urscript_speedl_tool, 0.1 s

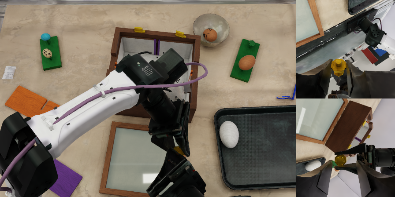R 59 656 128, -43 65 62, -47 -75 46, 52. L 73 682 166, 51 77 -38, 83 -56 -3, 30. Camera 855, 0 92 40, 100 0 0

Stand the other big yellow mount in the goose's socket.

speedl(in_tool([-0.006, 0.005, -0.002, 0.00, 0.00, 0.00]), a=5) # right
rq_move(104) # right
speedl(in_tool([0.000, 0.000, 0.000, 0.00, 0.00, 0.00]), a=5) # left
rq_move(202) # left
